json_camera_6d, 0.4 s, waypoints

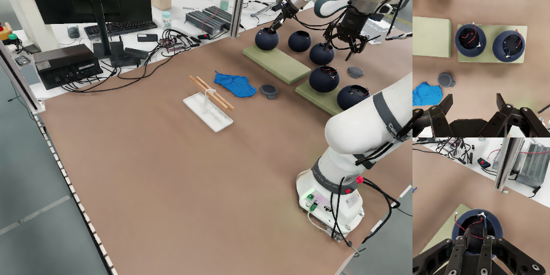R 359 -599 1368, -52 44 73, 29 -71 63, 31. L 506 -322 957, -9 65 76, 70 58 -42, 88. Camera 764, 9 -64 -76
{"right": {"position": [0.359, -0.599, 1.368], "rotation": [-0.801, -0.546, -0.245, 0.293, -0.715, 0.635], "gripper": 0.031}, "left": {"position": [0.506, -0.322, 0.957], "rotation": [0.713, -0.491, 0.500, 0.696, 0.583, -0.419], "gripper": 0.088}}

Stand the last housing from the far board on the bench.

{"right": {"position": [0.348, -0.592, 1.379], "rotation": [-0.801, -0.546, -0.246, 0.294, -0.716, 0.633], "gripper": 0.031}, "left": {"position": [0.506, -0.322, 0.957], "rotation": [0.714, -0.490, 0.499, 0.694, 0.584, -0.420], "gripper": 0.088}}
